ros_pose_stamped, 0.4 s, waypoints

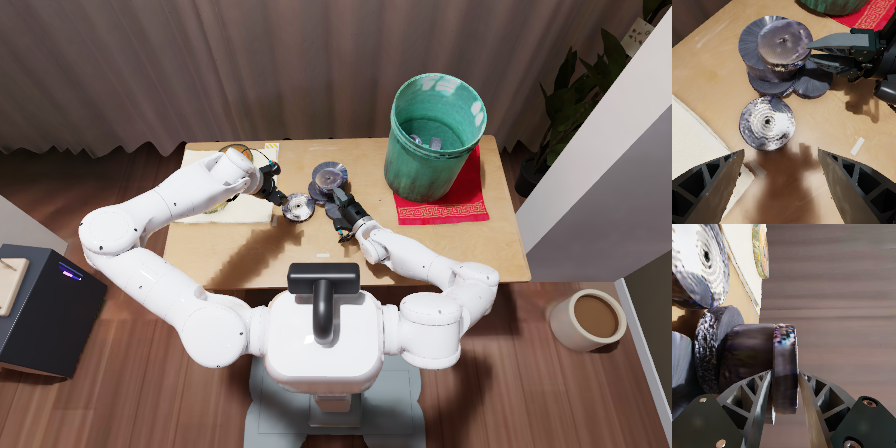R 539 -10 112, 84 54 -7, 7 1 100, 20. L 471 154 200, 30 -36 -89, -76 -65 0, 58. Camera -191 -34 1238, 47 1 -88, 0 -100 -2
right_pose: {position: {x: 0.5387, y: -0.0103, z: 0.1119}, orientation: {x: 0.359, y: 0.635, z: 0.606, w: 0.317}}
right_gripper: {position: 0.0203}
left_pose: {position: {x: 0.4710, y: 0.1541, z: 0.1996}, orientation: {x: 0.881, y: -0.409, z: 0.216, w: 0.101}}
left_gripper: {position: 0.0580}

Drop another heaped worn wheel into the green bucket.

right_pose: {position: {x: 0.5543, y: -0.0503, z: 0.2450}, orientation: {x: 0.368, y: 0.636, z: 0.601, w: 0.316}}
right_gripper: {position: 0.0000}
left_pose: {position: {x: 0.4712, y: 0.1540, z: 0.1998}, orientation: {x: 0.881, y: -0.409, z: 0.216, w: 0.101}}
left_gripper: {position: 0.0584}
